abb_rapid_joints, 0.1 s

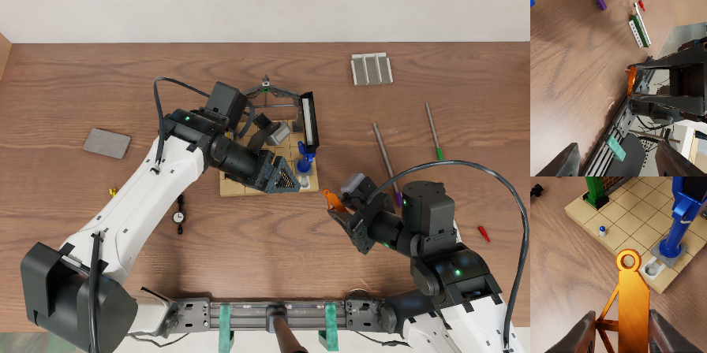R joints 16 43 33 -36 -28 -21, 210 -117 169, 49 59 -64, 73 -68 -6, 31. L joints -27 94 77 -60 55 -3, 245 -13 214, -22 -80 -56, -37 -46 80, 47. Camera 62 32 784, 33 -1 -94, 0 -100 0
T_ROB_R: MoveAbsJ [16.5,42.8,33.3,-36.4,-27.5,-20.6], vmax, fine, tool0;
T_ROB_R: g_MoveTo 31.0;
T_ROB_L: MoveAbsJ [-27.2,93.7,77.1,-59.8,55.1,-2.5], vmax, fine, tool0;
T_ROB_L: g_MoveTo 46.8;

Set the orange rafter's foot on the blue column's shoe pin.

T_ROB_R: MoveAbsJ [15.8,41.4,32.8,-37.0,-30.9,-22.6], vmax, fine, tool0;
T_ROB_R: g_MoveTo 0.0;
T_ROB_L: MoveAbsJ [-28.5,99.5,82.7,-63.4,59.2,5.5], vmax, fine, tool0;
T_ROB_L: g_MoveTo 46.0;
